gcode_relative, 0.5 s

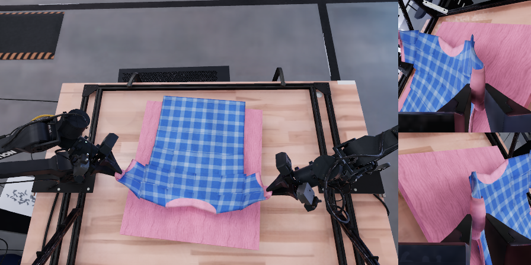R -98 -190 216, -22 80 -56, 55 58 61, 11. L -46 255 219, -42 -74 -53, -41 68 -61, 12. Camera -286 -9 1043, 41 3 -91, 1 -100 -3

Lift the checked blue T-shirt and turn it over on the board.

T1 G91 G1 X-19.5 Y5.6 Z-16.2 A-3.6 B-6.4 C5.0 S0.0
T2 G91 G1 X-20.3 Y-0.2 Z-17.0 A1.8 B-6.8 C-4.7 S0.0
